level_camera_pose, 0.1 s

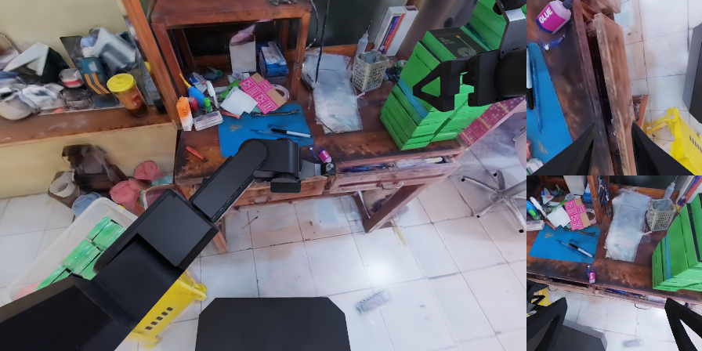R 302 255 337, -22 69 69, 95 1 30, 99. L 58 513 313, 14 93 35, -3 36 -93, 35. Base. Camera 581, -1 85 53, 100 1 0
R576564334478569569595501530099 L515628328514593535497536407035 B500500500

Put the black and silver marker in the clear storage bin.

L514628328514593535497536407036 B510501494
